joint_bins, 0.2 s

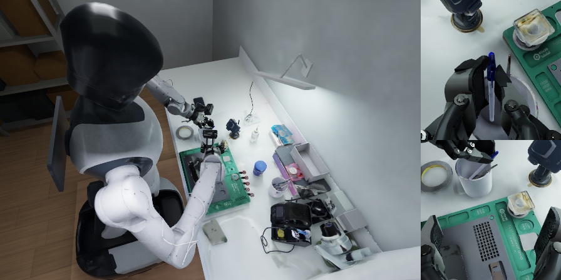R joints -62 -60 42 -108 -53 -21 35, 365 81 183, 27 86 -42, 95 -30 0, 105. L joints 60 -18 -23 -112 28 13 -2, 405 242 107, 71 -40 -59, -49 -87 0, 5. Camera 173 -505 1085, 17 55 -82, 96 -28 1

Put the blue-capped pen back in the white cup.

128 128 128 128 128 128 128 223 128 128 128 129 129 126 128 59
